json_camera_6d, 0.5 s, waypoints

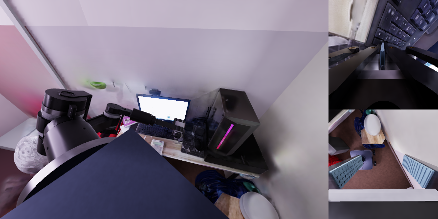R 567 389 120, 2 75 66, 74 44 -51, 84. L 157 244 965, 24 27 93, -29 -90 33, 0. Base. Head 43 43. Camera 867, 0 -74 -67
{"right": {"position": [0.567, 0.389, 0.120], "rotation": [0.674, -0.500, 0.544, 0.739, 0.438, -0.513], "gripper": 0.084}, "left": {"position": [0.157, 0.244, 0.965], "rotation": [-0.925, 0.354, 0.135, -0.294, -0.896, 0.333], "gripper": 0.000}, "base": [0.000, 0.000, 0.000], "head": [0.752, 0.748]}

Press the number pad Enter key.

{"right": {"position": [0.567, 0.389, 0.120], "rotation": [0.675, -0.501, 0.542, 0.738, 0.439, -0.513], "gripper": 0.084}, "left": {"position": [0.157, 0.238, 0.950], "rotation": [-0.925, 0.355, 0.135, -0.294, -0.895, 0.335], "gripper": 0.013}, "base": [0.000, 0.000, 0.000], "head": [0.750, 0.749]}
